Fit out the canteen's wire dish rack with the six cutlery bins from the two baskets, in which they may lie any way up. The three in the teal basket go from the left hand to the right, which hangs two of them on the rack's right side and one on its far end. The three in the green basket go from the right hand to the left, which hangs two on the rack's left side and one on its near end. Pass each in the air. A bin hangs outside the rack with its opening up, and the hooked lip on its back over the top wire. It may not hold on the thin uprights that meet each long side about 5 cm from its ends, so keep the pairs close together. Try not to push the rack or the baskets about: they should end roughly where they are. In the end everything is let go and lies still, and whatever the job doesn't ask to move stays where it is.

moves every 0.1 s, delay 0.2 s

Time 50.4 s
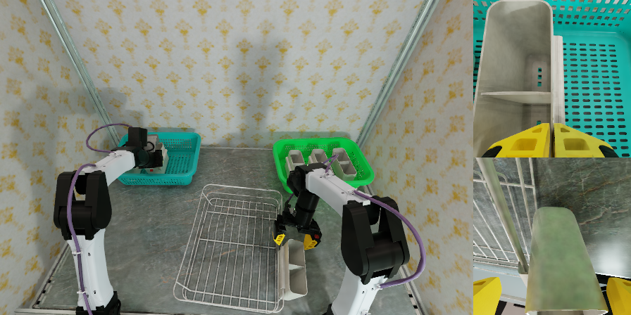C546 R540678328480588457598517490077 L418680419508577563600490500003

R508459499517504504500 L500469496505500500498
R506458500518504504500 L500454496509500500498
R503464500514505504500 L501439496513500500498
R501478499508504503500 L501440497513500500498
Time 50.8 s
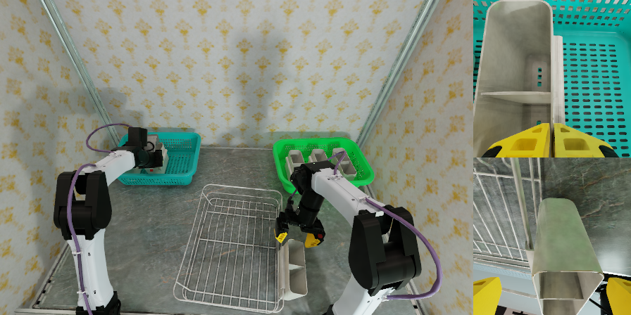C546 R541671328478592467597520490077 L418680419508578563600490500003

R496480503507505504500 L500432496515500500498
R491476507509506506500 L500431494515500500498
R486470511512508507500 L500429493516500500498
R481468514512509508500 L502425492517501501498
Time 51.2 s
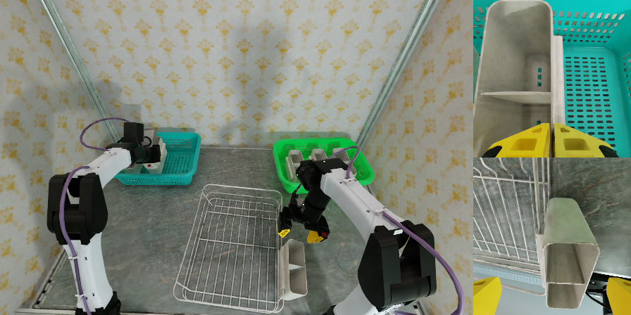C546 R541665329475594476597523489077 L418670418508573567600490499003

R477470516511510509500 L503423491518502502498
R473472518509511509500 L504423490519502503498
R478478516508509508500 L503435491516502503498
R475477520508511509513 L512446482516505507498
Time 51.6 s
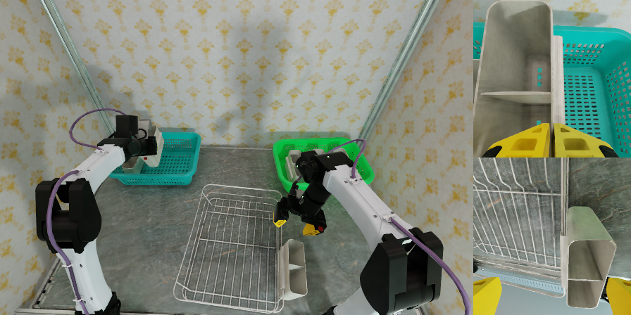C546 R537658333470594485595528483077 L418656417508566575600491498003

R471476524508512510513 L522455473515509511498
R470476526508512510507 L527460470515510512498
R468477528508512510500 L532461471516512513498
R468480528507513510500 L531463473517513514498
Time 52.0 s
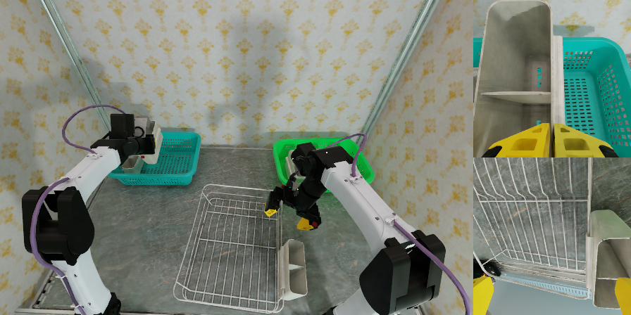C546 R530652336464593493591533476090 L420650411508563577600495493003

R468480528507513510500 L529468472516513514498
R469478531508514509500 L530470471516513515498
R469477533509515509500 L530471471516513515498
R470477533509515508500 L530471471516513514498
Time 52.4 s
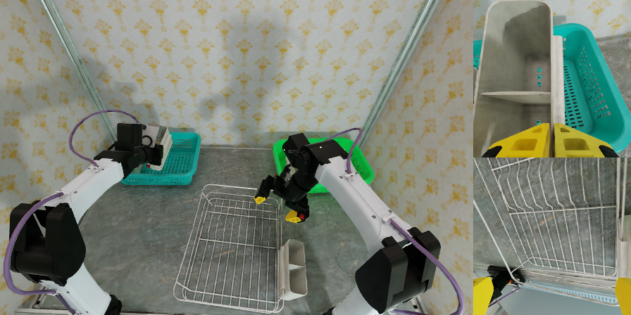C546 R523647342459591500586539466090 L430649401513561578598506479003

R470477533509515508500 L530471471517513513498
R471476535510515508500 L529472471516512513498
R472476535511515508500 L528474471516512513498
R473476536511515508500 L528475471515512513498
